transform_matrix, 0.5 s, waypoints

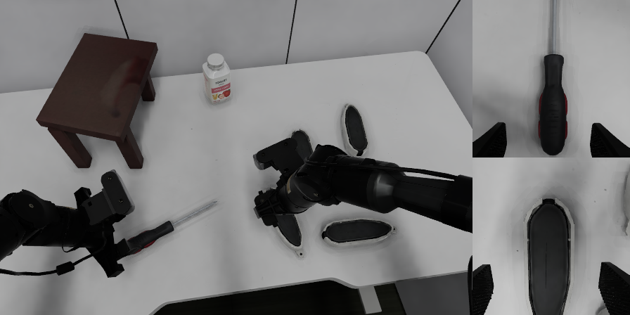R 288 -91 78, 24 9 -97, 31 -95 -1, 78. L 261 205 82, 21 -38 -90, -91 -41 -4, 62. Camera 29 29 693, 52 -6 -86, -11 -99 0
right matrix: 0.918 0.313 0.242 0.288 0.301 -0.950 0.086 -0.091 0.257 -0.006 -0.967 0.078; gripper: 0.078
left matrix: 0.357 -0.911 0.208 0.261 -0.829 -0.411 -0.378 0.205 0.430 -0.037 -0.902 0.082; gripper: 0.062

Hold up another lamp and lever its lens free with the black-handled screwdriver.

right matrix: 0.919 0.313 0.238 0.287 0.302 -0.950 0.082 -0.092 0.252 -0.003 -0.968 0.078
left matrix: 0.381 -0.908 0.176 0.256 -0.822 -0.420 -0.384 0.205 0.423 0.002 -0.906 0.076
